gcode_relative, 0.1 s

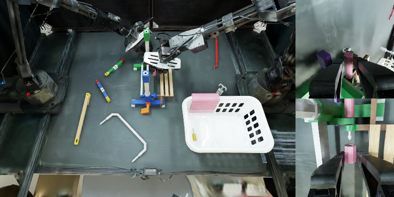R 93 -16 46, 26 30 -92, 1 -95 -30, 15. L 192 -8 46, -15 -71 -68, 0 -69 72, 11. Camera -399 -5 674, 50 2 -87, 1 -100 -2

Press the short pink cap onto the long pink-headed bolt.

T1 G91 G1 X1.9 Y0.2 Z0.1 A0.0 B0.0 C0.0 S0.0
T2 G91 G1 X0.0 Y0.0 Z0.0 A0.0 B0.0 C0.0 S0.0
